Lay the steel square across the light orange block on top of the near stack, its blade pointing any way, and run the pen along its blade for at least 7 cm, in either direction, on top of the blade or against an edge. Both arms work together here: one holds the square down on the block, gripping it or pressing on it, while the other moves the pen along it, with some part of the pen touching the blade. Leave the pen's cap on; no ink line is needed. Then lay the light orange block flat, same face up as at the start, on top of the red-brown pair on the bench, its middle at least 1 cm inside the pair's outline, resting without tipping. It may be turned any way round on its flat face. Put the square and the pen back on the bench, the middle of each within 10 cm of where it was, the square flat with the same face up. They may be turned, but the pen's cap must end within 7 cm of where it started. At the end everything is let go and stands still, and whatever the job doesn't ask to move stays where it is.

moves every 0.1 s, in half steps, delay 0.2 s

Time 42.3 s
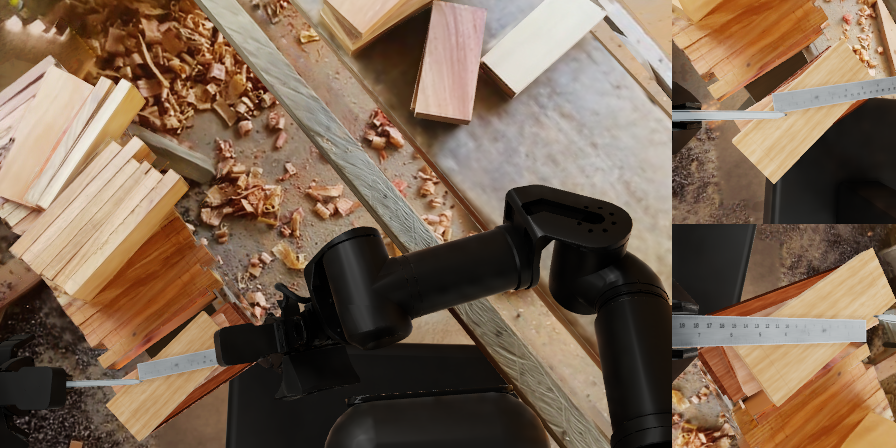C579 R472775256453588491481500598025e573707278 L404758243534594501502500400007e392649179

R492464499 L490480487
R492466499 L490482487
R490468499 L493486489
R490478497 L495492495
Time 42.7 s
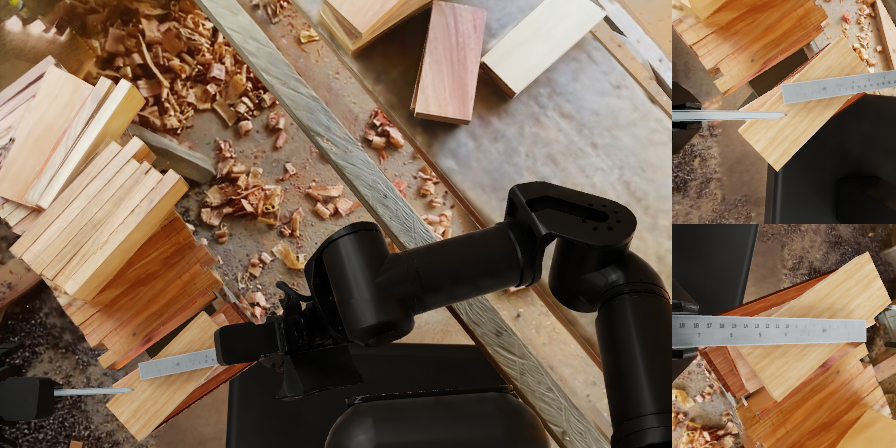C579 R473771257454588491481500598025e573706278 L402754240534594501502500400007e394646176

R492486497
R494492497
R494494497
R494494499
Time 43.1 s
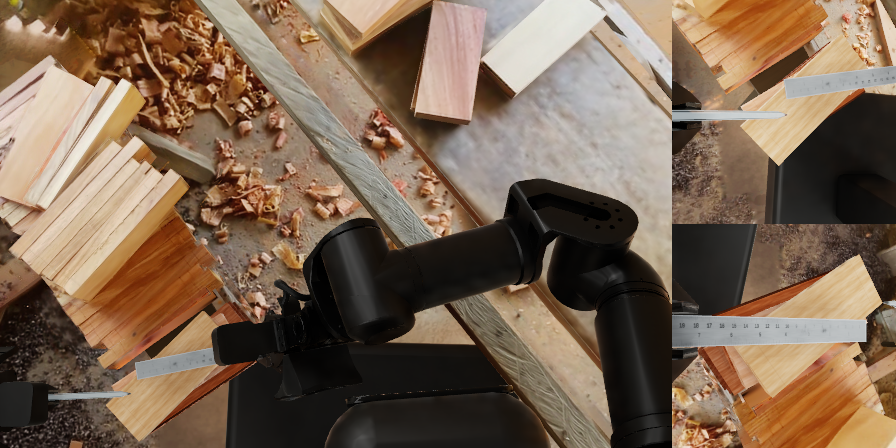C579 R473768257454588491481500598025e572705279 L402752239534594501502500400007e394645175

R494494499
R494494497
R496496497
hold
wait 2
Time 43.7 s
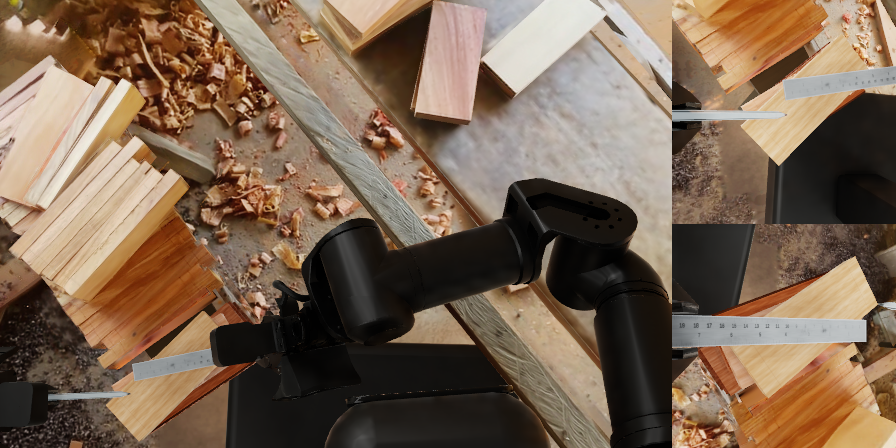C579 R472767256453588491481500598025e572705279 L401752239534594501502500400007e394645175

R509496507500500498490e505492505
R537488526503498496490e528476515
R577478555507498493490e565454524
R612464573509500491490e598432527
R634446579511502491490e617414522
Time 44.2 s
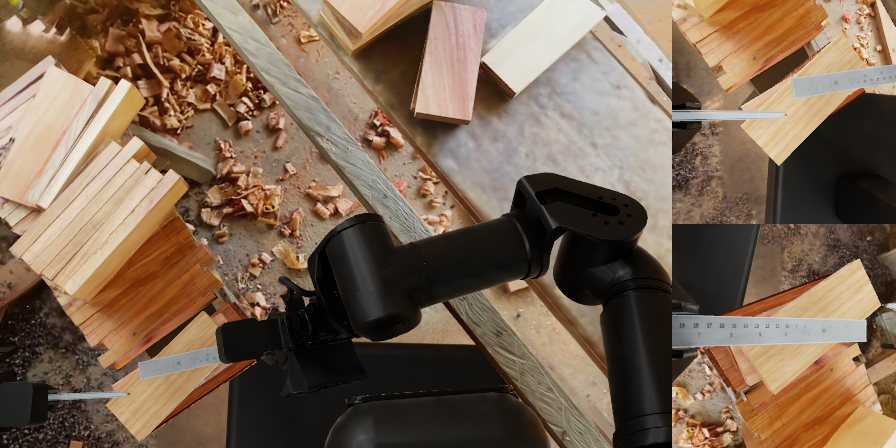C579 R477765259455589491480500598025e576702281 L401752239534594501502500400007e394645175

R646432571513500490490e630400507
R650424559515502490490e632394488
R644422541513502490490e627396471
R630426523511502493490e614408456
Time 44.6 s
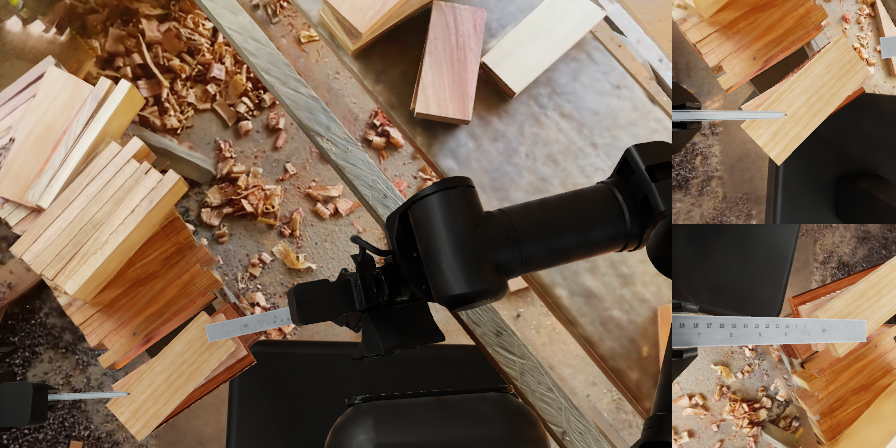C579 R504754272460592496480495598025e599686283 L401752239534594501502500400007e394645175

R606436509511504495490e595426448
R578452499507504495490e569448453
R546472498e541468469
R519488504e518486486
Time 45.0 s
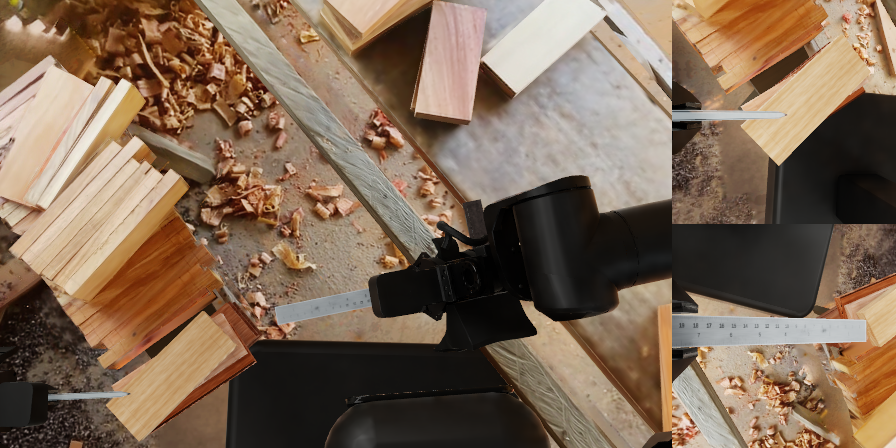C579 R527741275465594503481490598025e619669276 L401752239534594501502500400007e394645175

R506496503
hold
hold
hold
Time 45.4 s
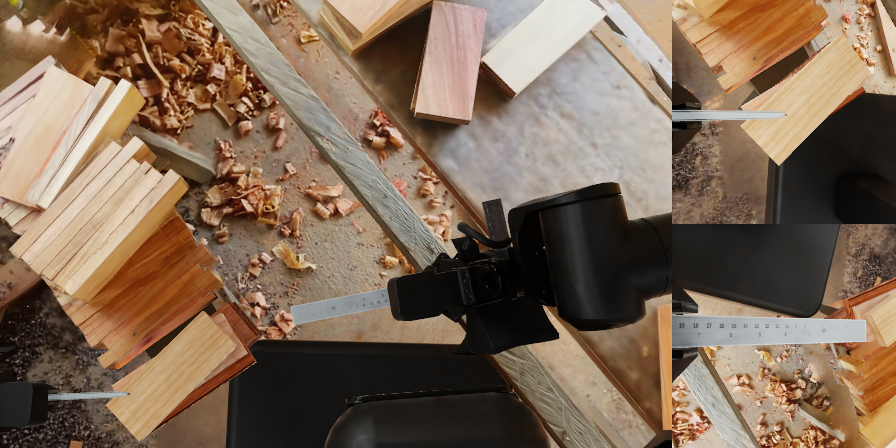C579 R531738274466594504481489598025e624666272 L401752239534594501502500400007e394645175

R506502503e507500493
R517504508500508502490e522500481
R532506512497518504490e540500461
R549508518495524505490e554498443
R561510519493530507490e563498424
R571510520493536509490e569498405
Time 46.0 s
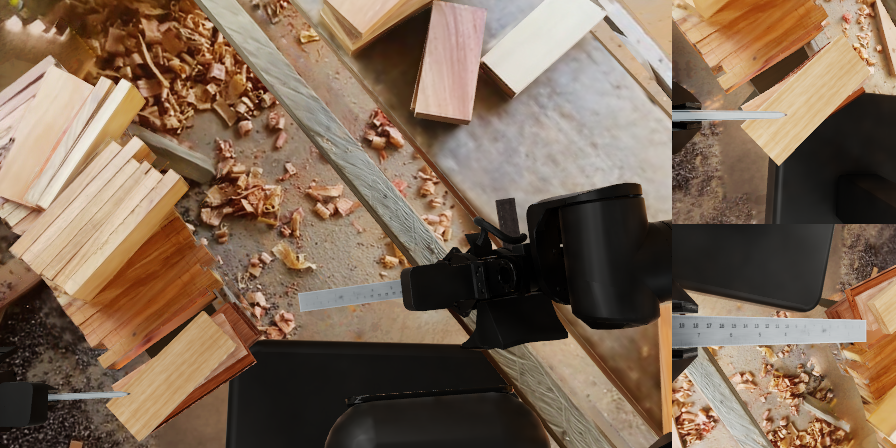C579 R535739277464593506489489599025e629666267 L401752239534594501502500400007e394645175

R579510517495538511490e567496389
R582508512495540513490e562496376
R581506506496542515490e550496367
R579504503496542515490e538496366
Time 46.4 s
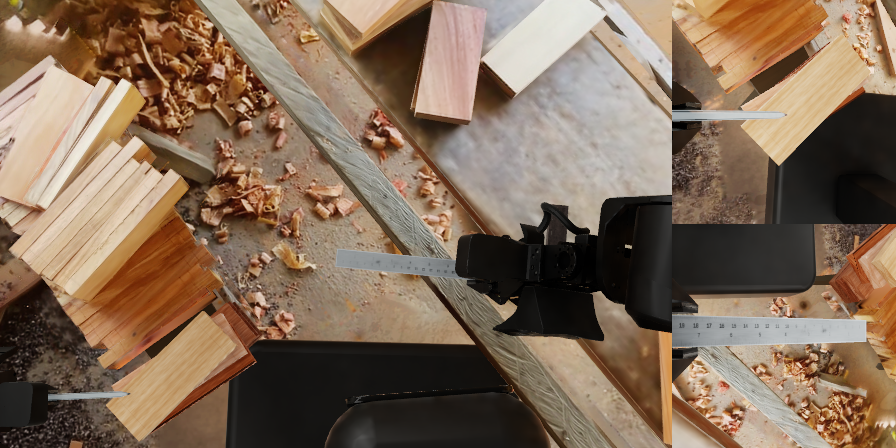C579 R549740281459590512514493599025e642665248 L401752239534594501502500400007e394645175

R576504497497538512490e525496370
R568500496499536512490e511498378
R556496495501532512490e503500389
R545496493501526510490e497500408
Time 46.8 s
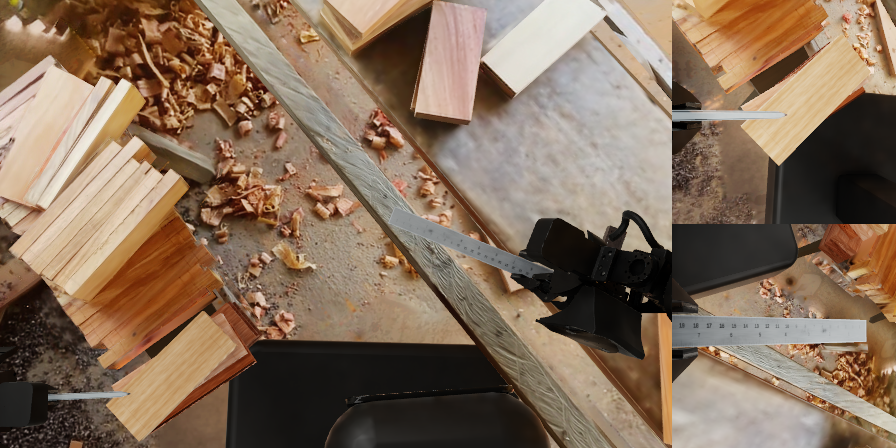C579 R565740282455586523541497591025e649664222 L401752239534594501502500400007e394645175

R534496494501520508490e494498430
R520498496501512506490e495498458
R510502497e498500482
R503502496
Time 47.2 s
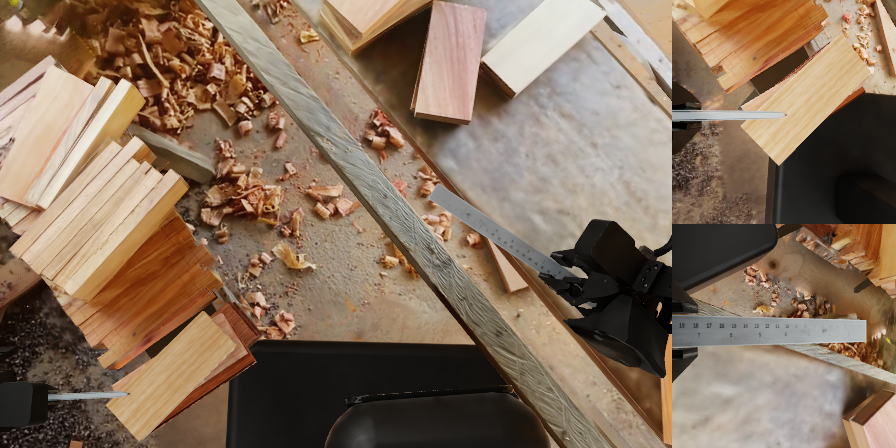C579 R573739281454583532556499583025e649664205 L401752239534594501502500400007e394645175

hold
hold
hold
hold
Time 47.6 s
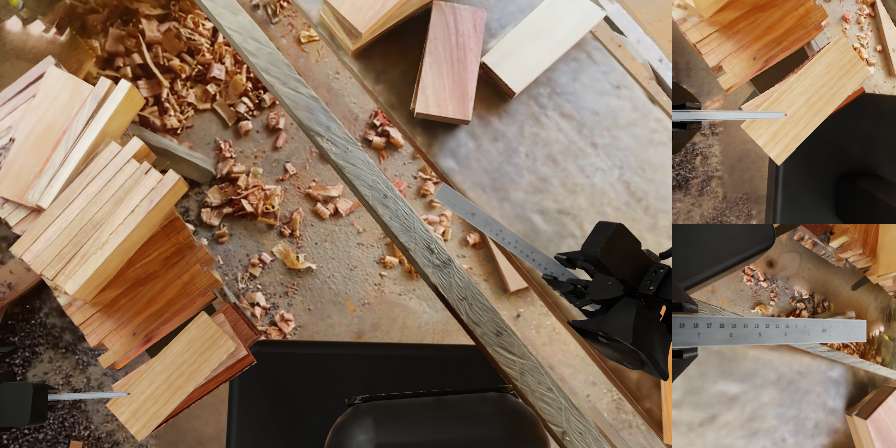C579 R574739280453582532557500582025e649664204 L401752239534594501502500400007e394645175

R504508500498500496490
R508514499495500493490
R512520501493500489490
R516522502493500489490
R510514503495500495490
R508514501495500495490
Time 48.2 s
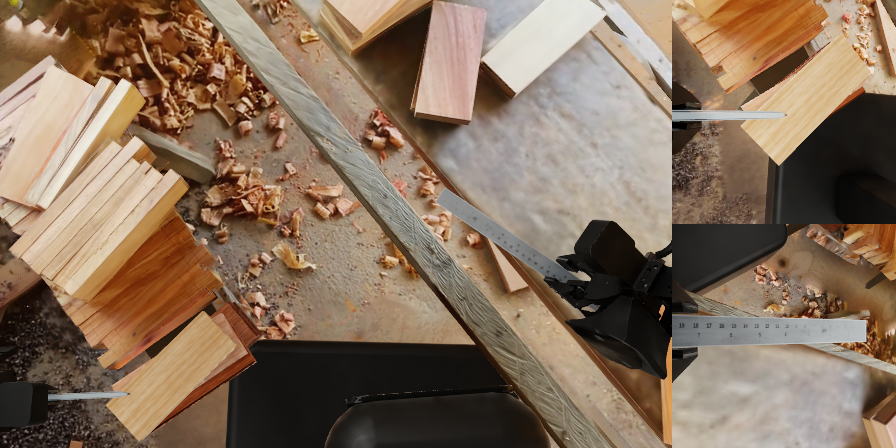C579 R575742280458586529557500582025e649664207 L401752239534594501502500400007e394645175

R508518499495500493490
R506514499
R502512500
R502512500
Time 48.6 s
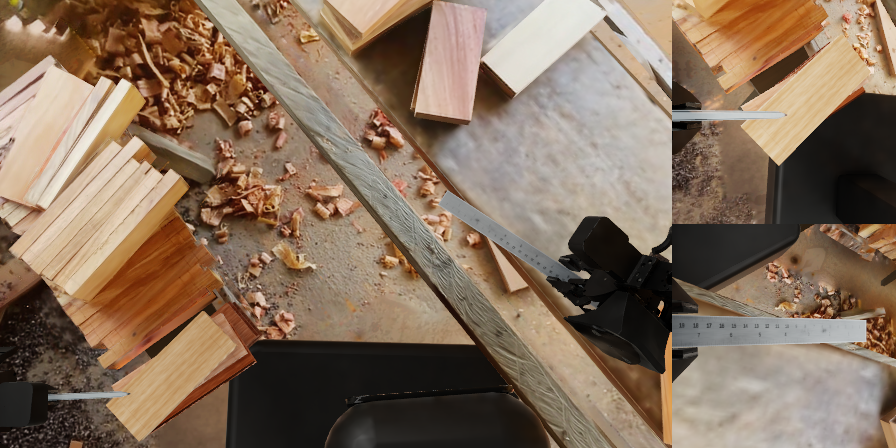C579 R577745280462589527557500582025e649664211 L401752239534594501502500400007e394645175

R502508500500500500524
R502504500500500500524
R502496498498500500520
R502490498498502500507
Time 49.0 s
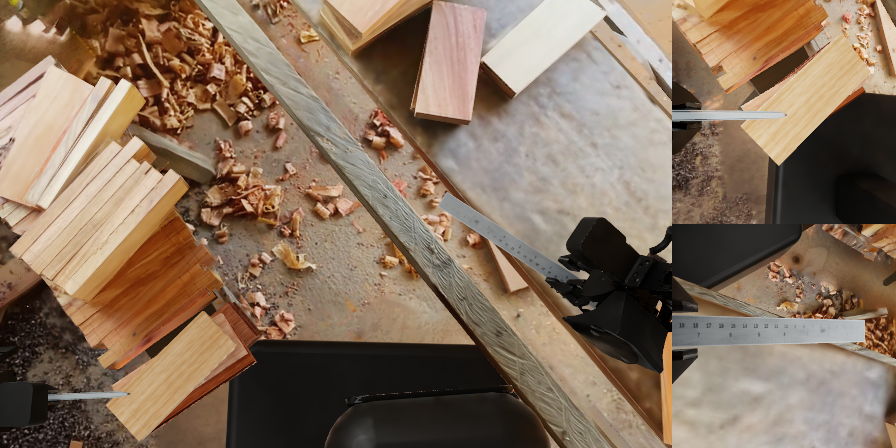C579 R577746280462589527557499583034e649664211 L401752239534594501502500400007e394645175

R502482502
R500478502
R500476500
R500476500
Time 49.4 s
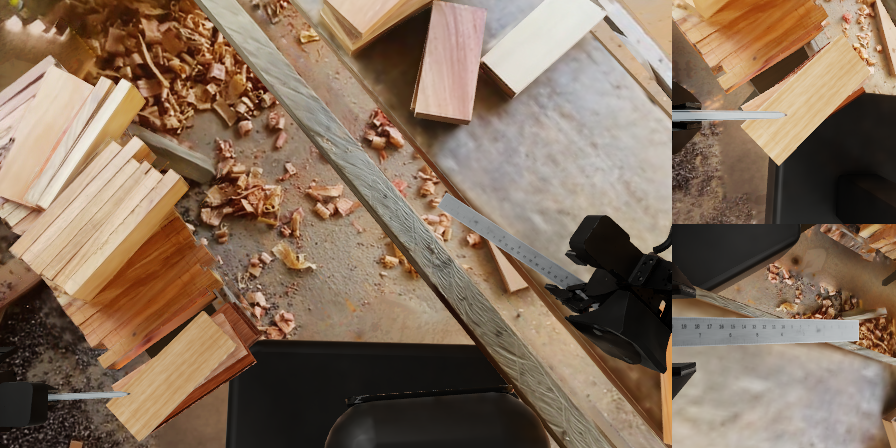C579 R577744280462589526557500582047e649664211 L401752239534594501502500400007e394645175

R500480502
R500482502
R502490500
hold
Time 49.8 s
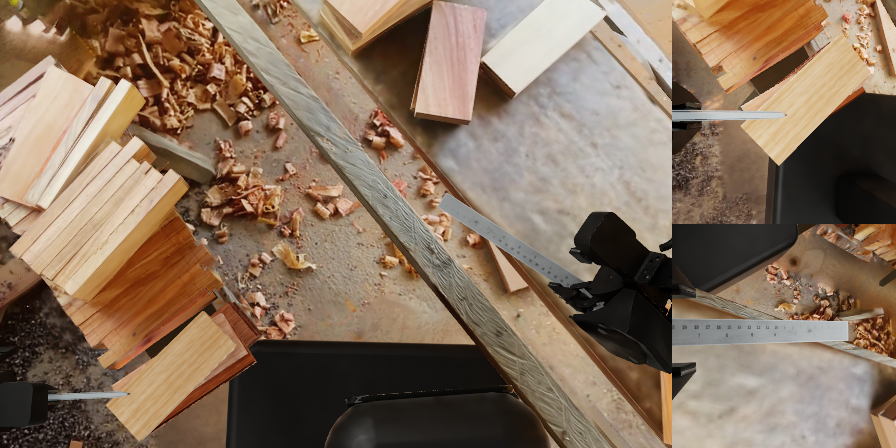C579 R577740280462589526557500582047e649664210 L401752239534594501502500400007e394645175

hold
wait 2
R491498505502496500500e502500514
R462490519506488501500e501498544
R421480534513476505500e500498583
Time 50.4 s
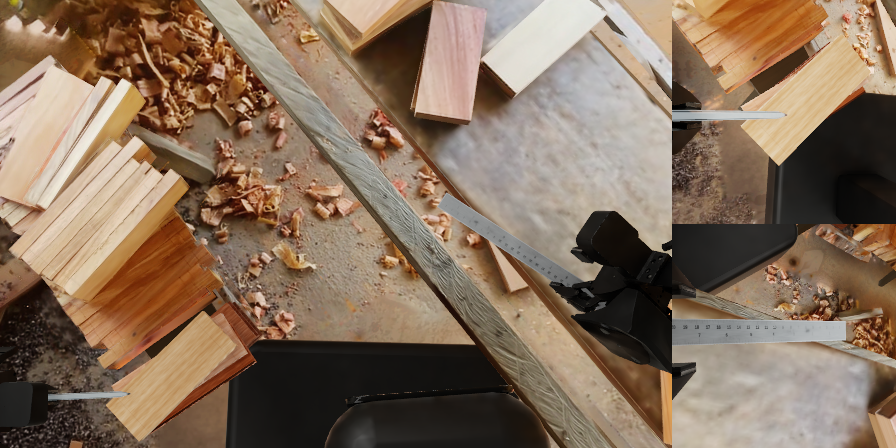C579 R577739280462589526557500582047e649664211 L401752239534594501502500400007e394645175

R388470538517468508500e493498612
R365464532518464512500e483500627
R353460520516464514500e471502628
R360462505514468514500e464506617
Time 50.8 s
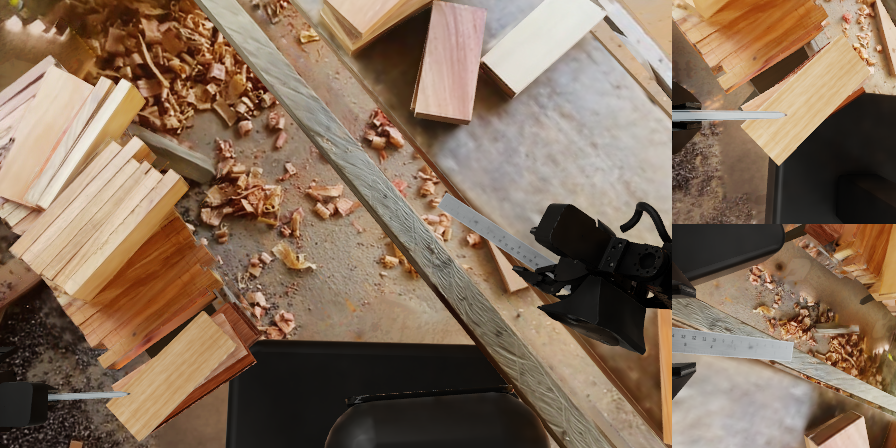C579 R560734287454584528542493590047e648664226 L401752239534594501502500400007e394645175

R384466494510472515500e465506591
R427478493505482509500e476504555
R469492498500494504500e489502525
R492500499
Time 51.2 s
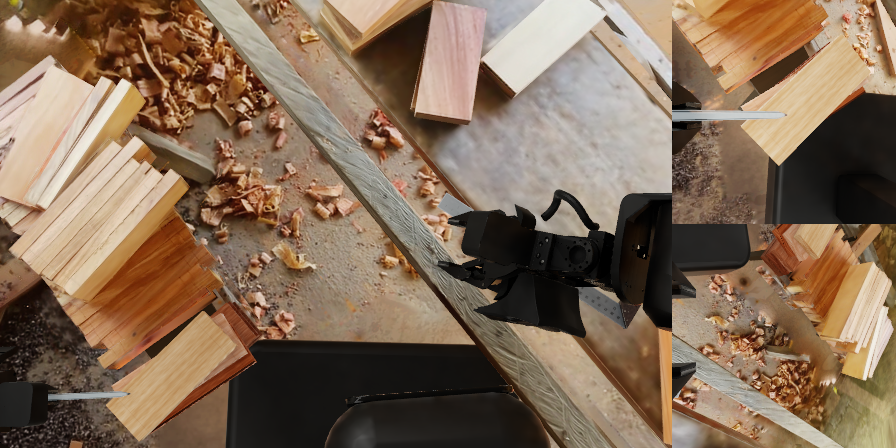C579 R535726288441577524523488596047e643664247 L401752239534594501502500400007e394645175

hold
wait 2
L507502509502500498494e497506504
L524508529505500495494e491518511
L552516560511500491494e483534522
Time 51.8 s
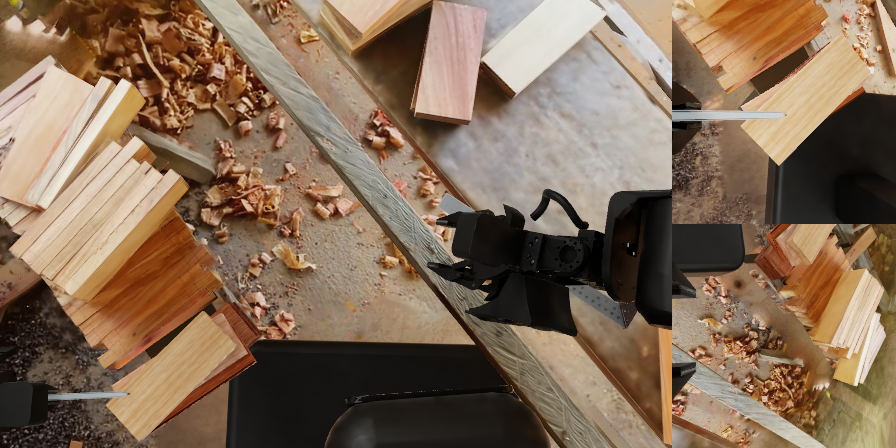C579 R532726287439576523522488597047e642665249 L402752239534594501502500400007e394646176

L581520587515502488494e476550535
L606518608518504484494e471562548
L630508623522506481494e471570564
L650496629522506481494e475572578
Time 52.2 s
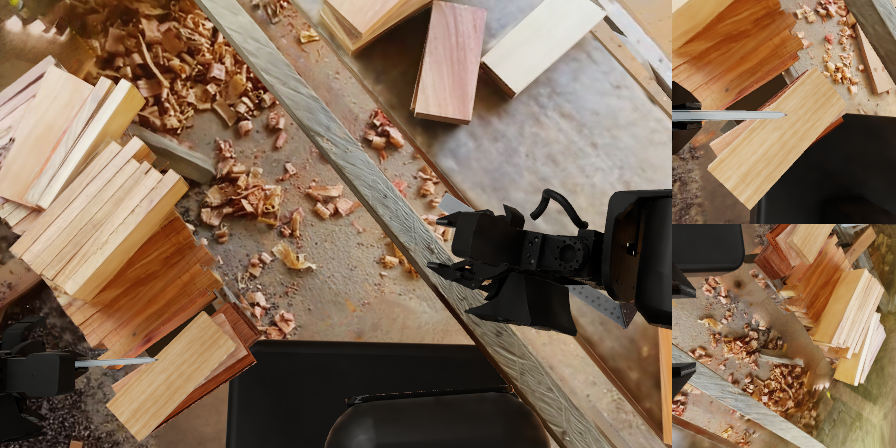C579 R532726287439576523522488597047e642665249 L413756253540591509502508400007e391653181

L668482627522508481494e481570593
L681468617522512481494e491564608
L689454600522516485494e500556619
L691442582523518489494e511544626
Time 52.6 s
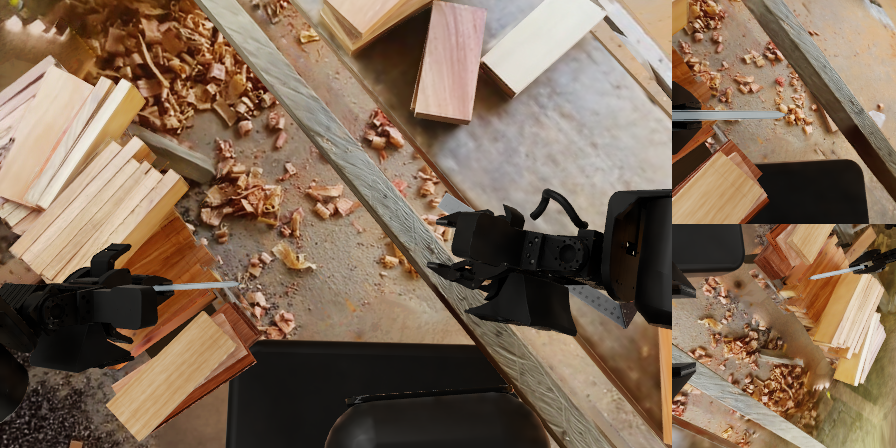C579 R532726287439576523522488597047e642665249 L444754280552583521501524403007e387667198

L686436558521520491494e524528632
L675438533520522498494e534514631
L661440513520522502494e543500626
L642444495521522504494e550488615
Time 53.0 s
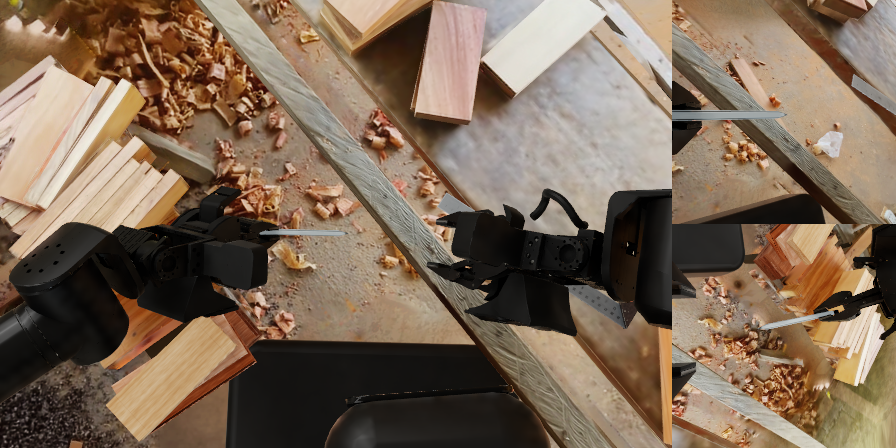C579 R532726287439576523522488597047e642665249 L482743296560575526491539408007e390675224

L619454484519522508494e555480602
L598462476519520510494e555474590
L578470475517518510494e553472574
L559478473515514510494e545474557
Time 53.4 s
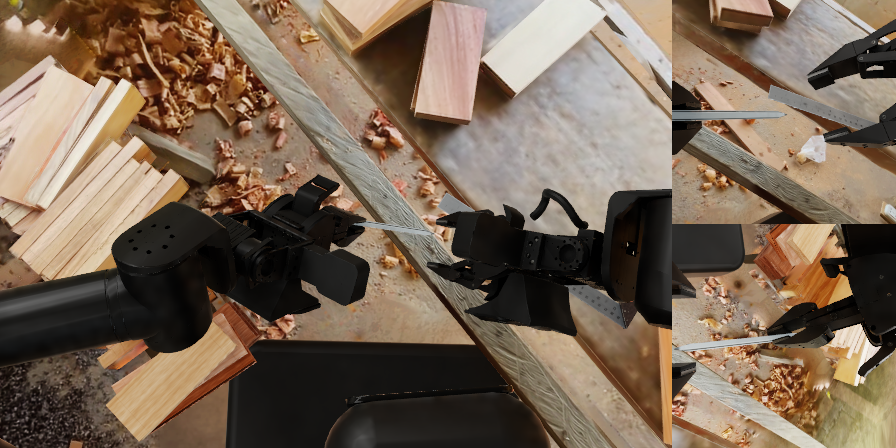C579 R532726287439576523522488597047e642665249 L509733296562574528477551417007e399673246

L540486479511510509494e535480540
L522492485507508505494e521488522
L507498495e507494507
hold
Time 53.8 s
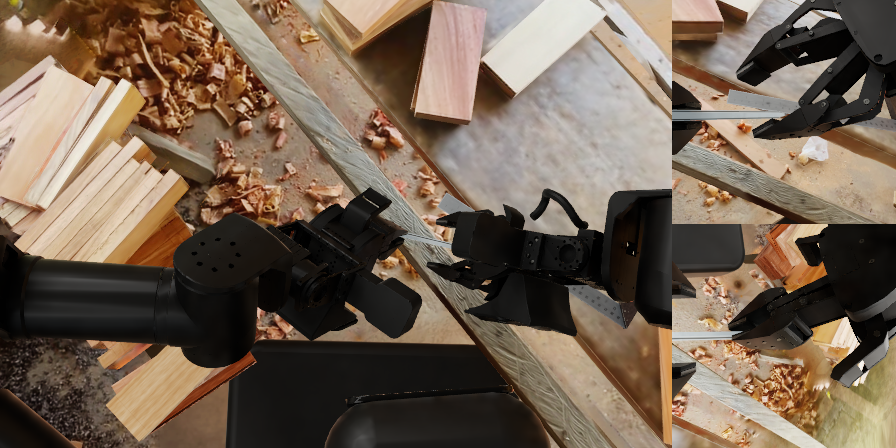C579 R532726287439576523522488597047e642665249 L520728292560575529467556424007e408669257

hold
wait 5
L508492497
L513482492498498498494
L519474492
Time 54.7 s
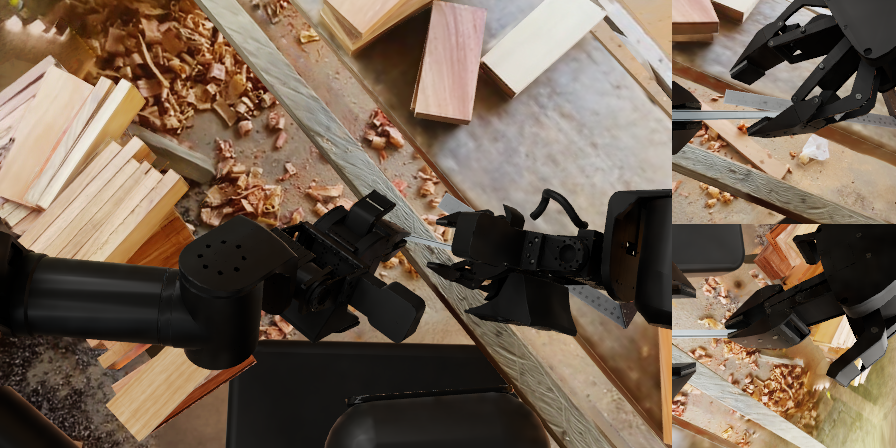C579 R532726287439576523522488597047e642665249 L521728291559575530466557425007e409668258

L519476492
L511486495
L504494498
hold
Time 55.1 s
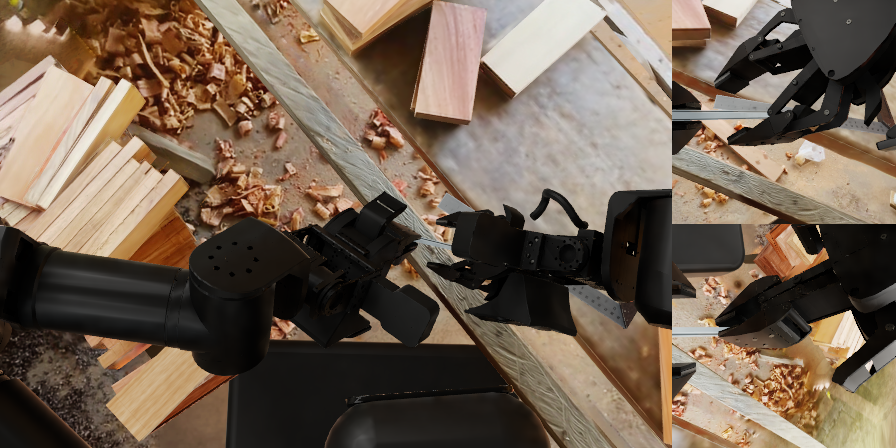C579 R532726287439576523522488597047e642665249 L524724289559575529467556424007e411667261

hold
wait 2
R500500500500500500460
R500500500500500500460
R500500500500500500464
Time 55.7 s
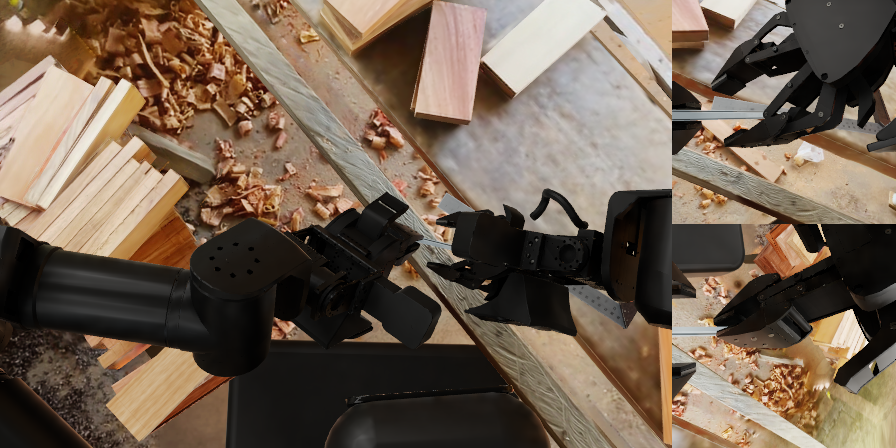C579 R532726287439576523522488597042e642665249 L524724289560575529467557425007e412667261

R500500500500500500483
R500500500500500500494
R500500500500500500494
R500500500500500500494
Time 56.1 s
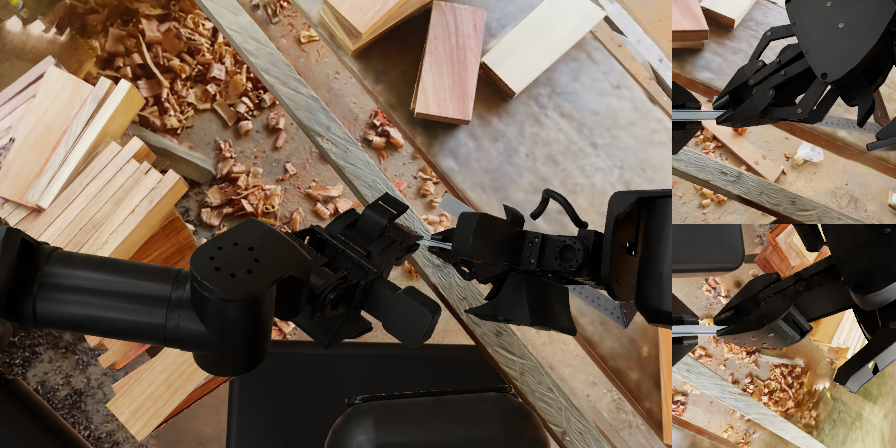C579 R532726287439576523522488597007e642665249 L524724289560575529467556424007e412667261

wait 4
L500500500500500500540
L500500500500500500540
L500500500500500500540
L500500500500500500540
L500500500500500500540
L500500500500500500540
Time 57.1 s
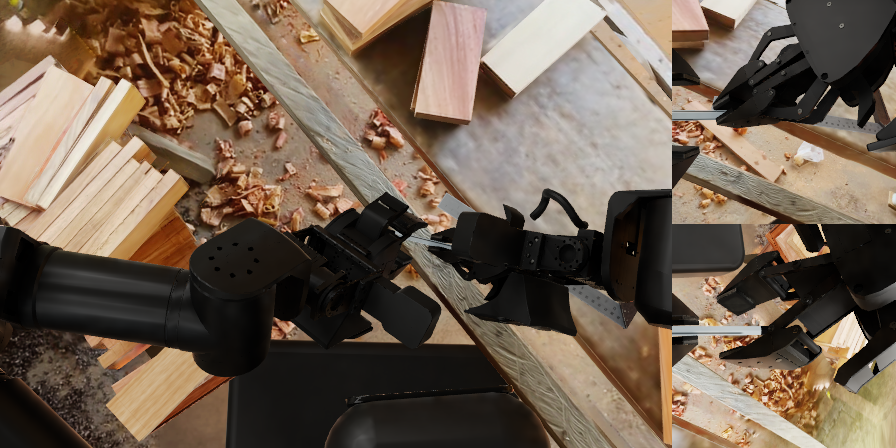C579 R532726287439576523522488597007e642665249 L524724289560575529467556424053e412667261

L500500500500500500529
L500500500500500500516
L500500500500500500506
hold
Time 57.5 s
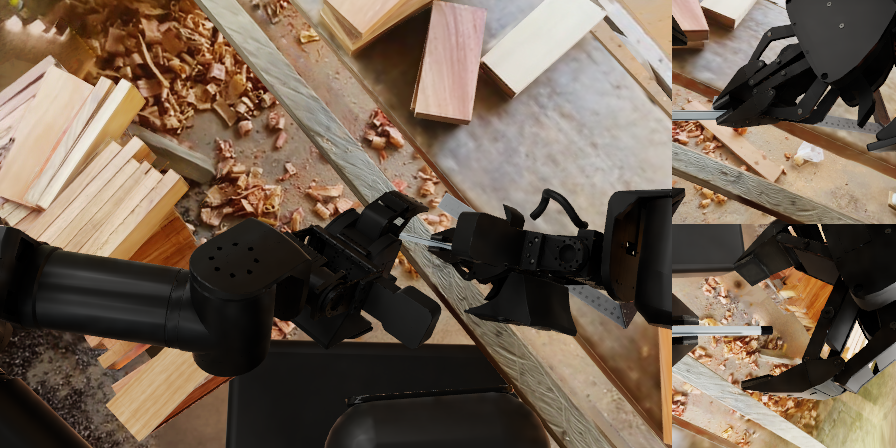C579 R532726287439576523522488597007e642665249 L524724289560575529467556424101e412667261

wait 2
R527508521499508494494e505498491
R599530569492530485494e514494468
R691550612483558476494e527492436
R761558614474576471494e530494416
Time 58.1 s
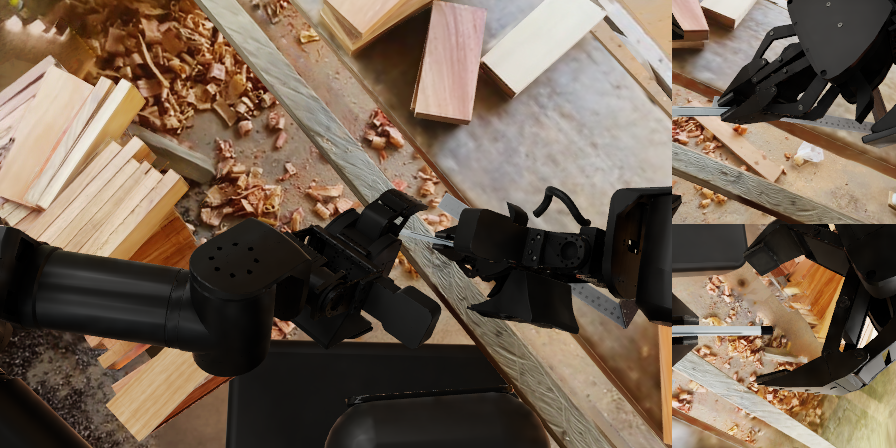C579 R537728290443578525526489596007e642664247 L524724289560575529467556424104e412667261

R779554573469580478494e528498412
R745542527472572485494e520502419
R661528499481548492494e511506444
R566508498492520499494e505504475
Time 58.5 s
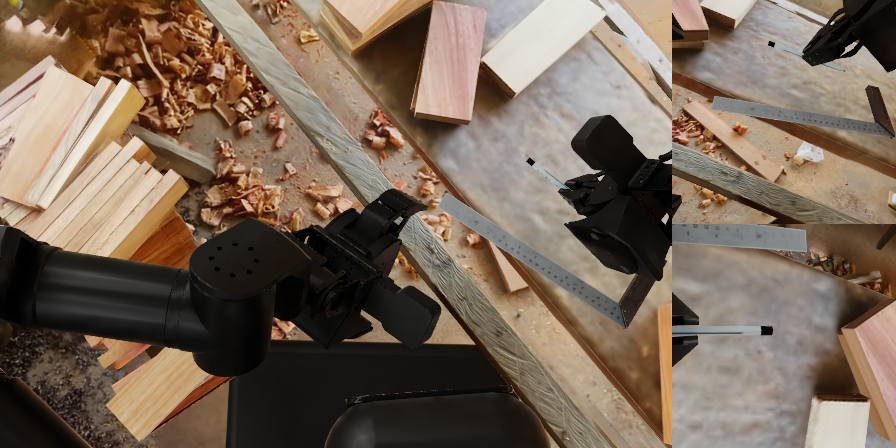C579 R586739307472591530568497574007e647664234 L524724289560575529467556424104e412667261

R512498503
R500496504
hold
hold
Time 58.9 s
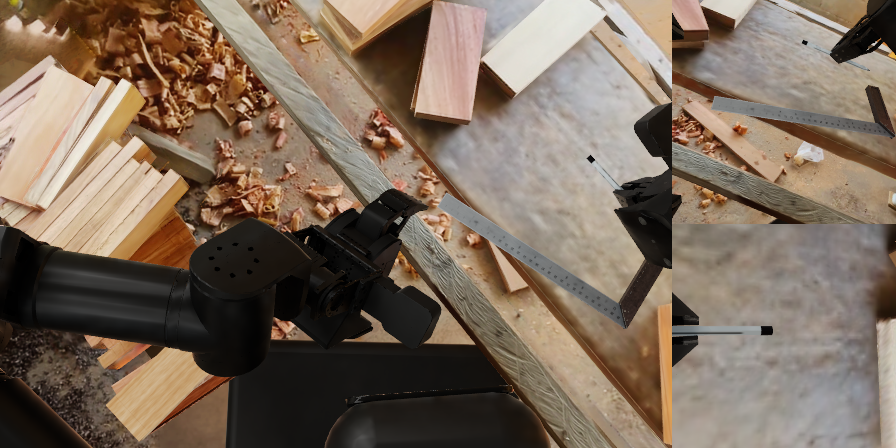C579 R600741307478594527578500563007e649664228 L524724289560575529467556424104e412667261

R500504500
R500510500
R500518500
R502524500
R502522498
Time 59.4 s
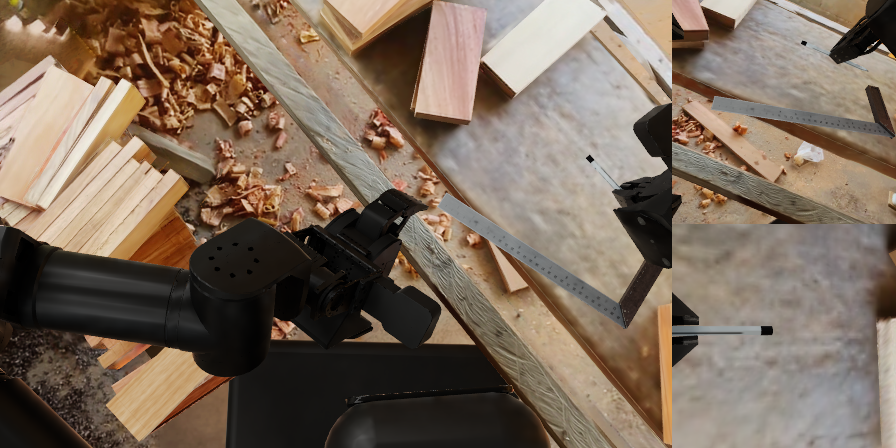C579 R600742307477593528578500563007e649664228 L524724289560575529467556424104e412667261

R500518498
R500514500
R502512500
R502506498500500500530
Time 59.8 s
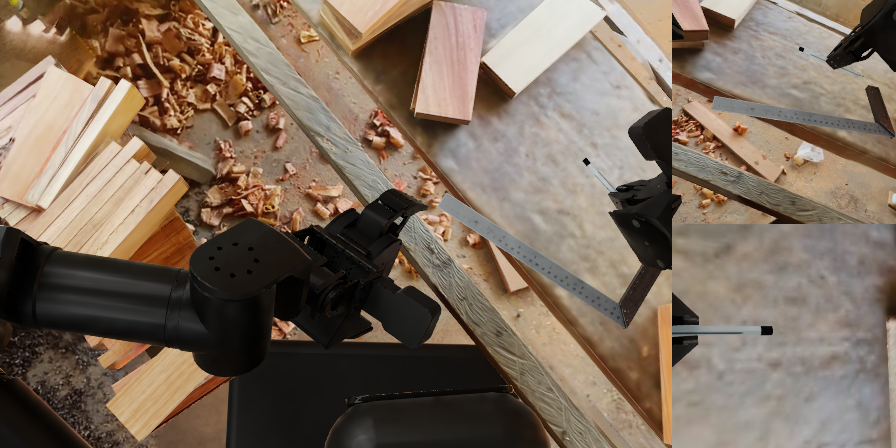C579 R600746307477593528578500563007e649665228 L524724289560575529467556424104e412667261

R500502498500500500530
R500492500500500500524
R500484500500500500508
R498474500
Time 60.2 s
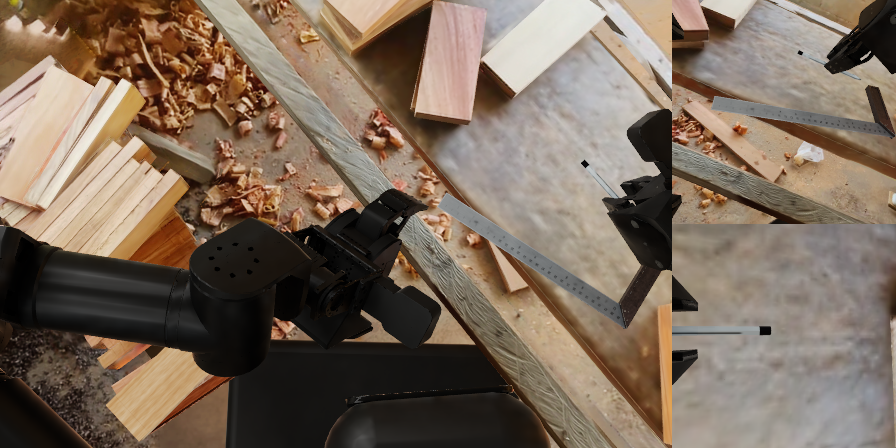C579 R600747307478593528578500563031e649665228 L524724289560575529467556424104e412667261

R498470500
R500468502
R500468502
R498472502
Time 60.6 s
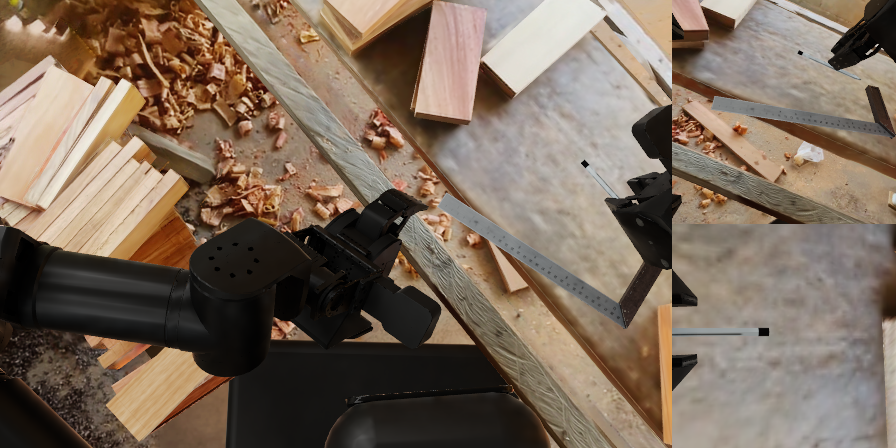C579 R600743307478594527578500563035e649664228 L524724289560575529467556424104e412667261

R498474502
R500484502
R498492500
R500498498
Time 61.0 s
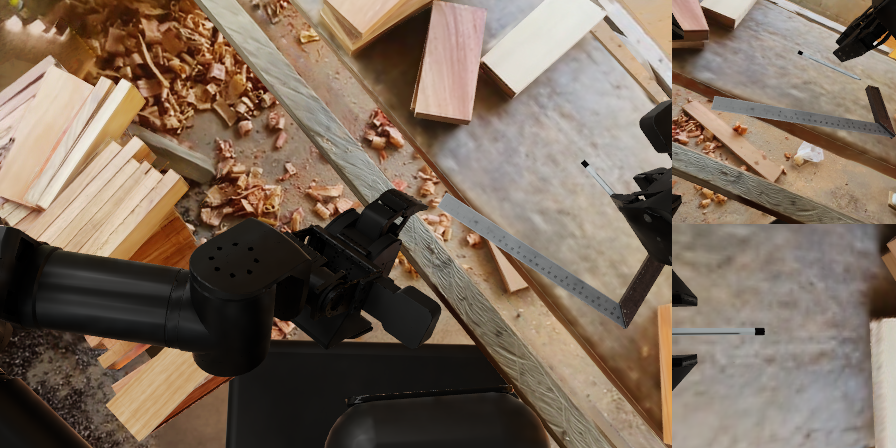C579 R600738307478594527578500563035e649664228 L524724289560575529467556424104e412667261

hold
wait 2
L496504500498498498500e498502496
L488516501491496495500e484512484
L474532501485490490500e468526468
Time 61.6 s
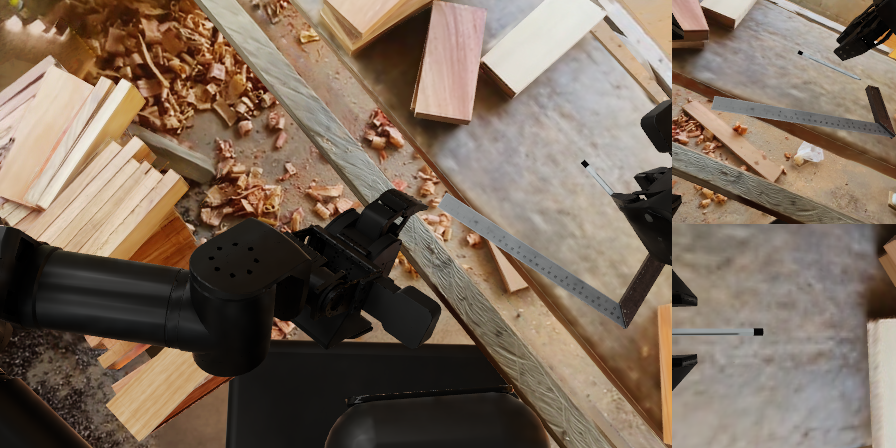C579 R600737307477593528578500563035e649664227 L524724289560575529467556424104e411668260

L456550499478484487500e453536447
L441564495472478481500e443542426
L426576489467474478500e438542407
L411586480465468476500e438536389
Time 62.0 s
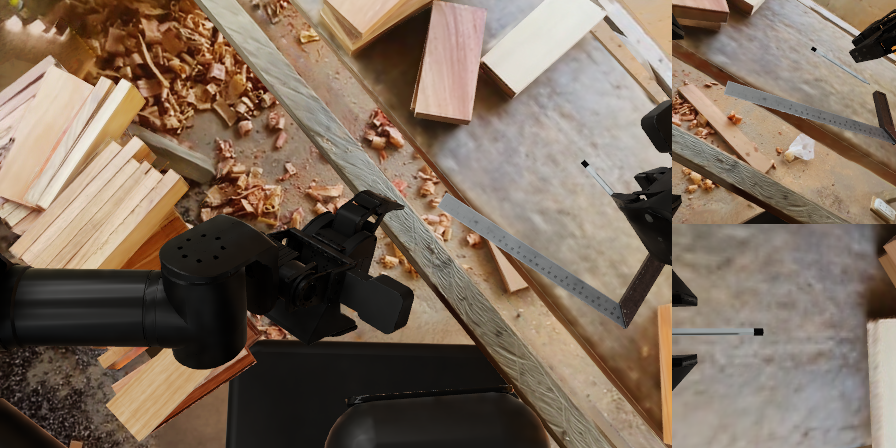C579 R600737307478593528578500563035e649664227 L517731289564573526478549416104e404672251

L396592470465462476500e443524374
L382592456465458476500e449508363
L368588441467454480500e460490356
L358582426470452483500e473472356
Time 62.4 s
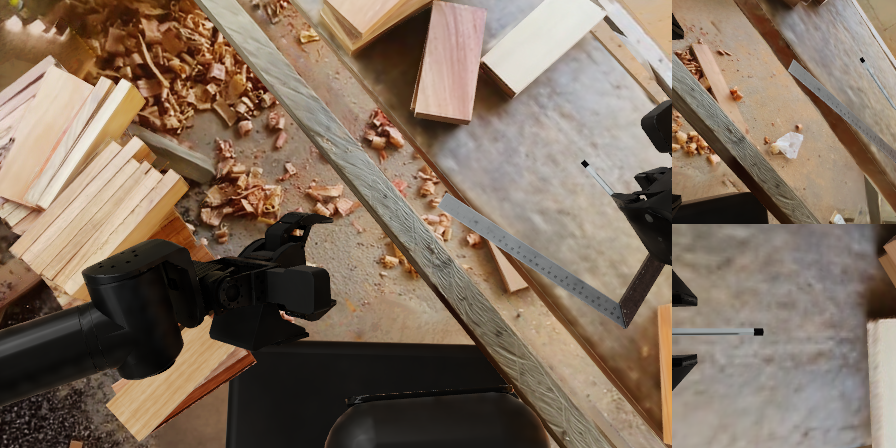C579 R600737307478593528578500563035e649664227 L498747285570566526507529405104e392678228

L353572413474452487500e486454363
L352556407479452490500e497438377
L357540402481454496500e509430392
L369526401484460500500e517428409
